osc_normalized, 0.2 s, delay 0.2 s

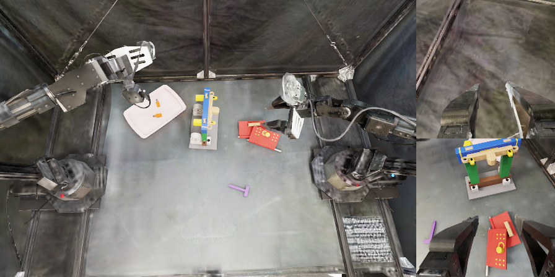R 150 -176 201, 24 73 -64, 94 -33 -1, 50. L 325 189 299, 75 -27 -61, 4 93 -36, 38. Camera -171 24 869, 35 -2 -94, -4 -100 1

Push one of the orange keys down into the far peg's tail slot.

[0.000, 0.000, 0.000, 0.000, 0.000, 0.000, -0.62, -0.082, 0.071, -0.090, 0.050, 0.133, 0.030, -0.22]
